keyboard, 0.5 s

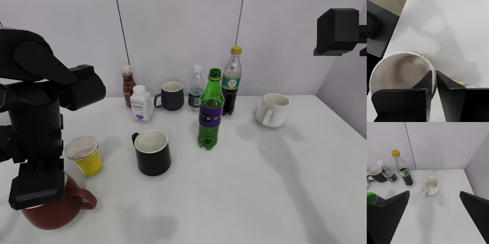R 304 109 349, 1 62 78, 100 0 -2, 86. L -268 301 207, -35 94 -2, -43 -14 89, 4. Camera 404, 0 63 78, 100 0 0

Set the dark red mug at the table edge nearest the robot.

L> f20 s1 x4
